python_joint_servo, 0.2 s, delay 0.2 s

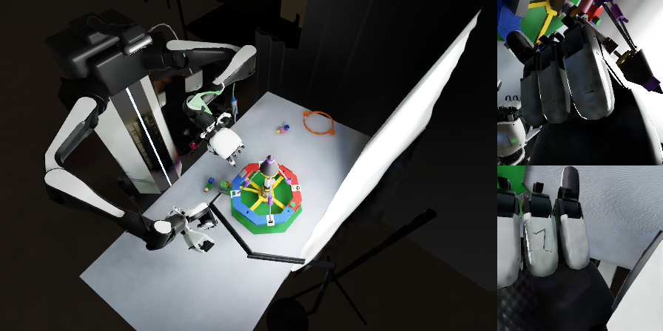R joints -22 -64 91 -118 70 -32, 484 -165 82, 23 -20 -95, 43 -86 28, 90, tips 35 125 70, 36 9 77, 23 74 8, 39 72 -5, 53 72 -17. L joints 4 -76 30 63 90 -14, 336 83 174, -4 -31 -95, 99 11 -7, 53, tips 28 -112 74, 30 -33 77, 20 -74 9, 32 -73 -5, 47 -73 -20. Camera 792 -290 1024, -36 40 -84, 74 67 0
right.servo_j([-0.386, -1.114, 1.580, -2.067, 1.227, -0.564])
right.gripper.move(0.090)
right.move_thumb(0.035, 0.125, 0.070)
right.move_index(0.036, 0.009, 0.077)
right.move_middle(0.023, 0.074, 0.008)
right.move_ring(0.039, 0.072, -0.005)
right.move_little(0.053, 0.072, -0.017)
left.servo_j([0.066, -1.330, 0.520, 1.108, 1.579, -0.245])
left.gripper.move(0.053)
left.move_thumb(0.028, -0.112, 0.074)
left.move_index(0.030, -0.033, 0.077)
left.move_middle(0.020, -0.074, 0.009)
left.move_ring(0.032, -0.073, -0.005)
left.move_little(0.047, -0.073, -0.020)

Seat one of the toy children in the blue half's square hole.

right.gripper.move(0.095)
right.move_index(0.036, 0.010, 0.077)
left.servo_j([0.297, -1.430, 0.488, 1.288, 1.590, -0.392])
left.gripper.move(0.062)
